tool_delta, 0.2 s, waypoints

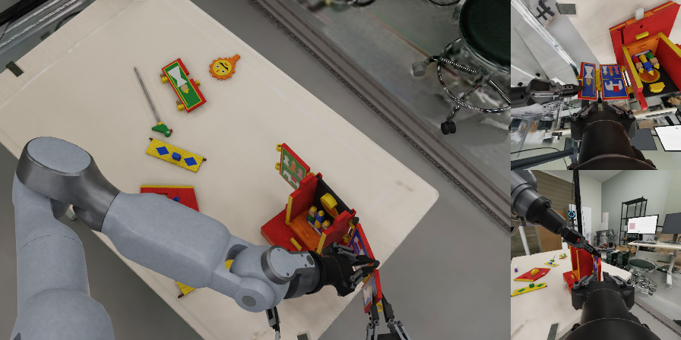R 229 1181 285, -8 22 97, 100 0 8, 15. L 218 1141 335, 72 64 27, -34 -1 94, 11. Camera 1335, 0 91 42, 100 0 0

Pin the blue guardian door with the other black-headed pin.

R500500500500500500499 L498500500500500500489
